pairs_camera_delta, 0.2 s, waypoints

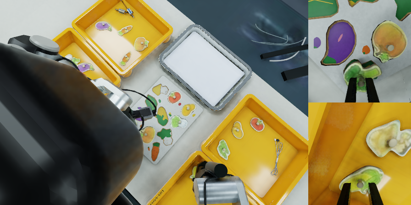R 172 285 785, 0 22 98, -27 94 -21, 22. L -97 93 816, 9 31 95, 35 88 -32, 10. Camera 855, 0 -22 -98

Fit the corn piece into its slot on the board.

R: position x=+0 y=+1 z=+6 grip=+1 | L: position x=-1 y=+2 z=+7 rotation rx=+0.0 ry=-0.1 rz=+0.1 grip=-10
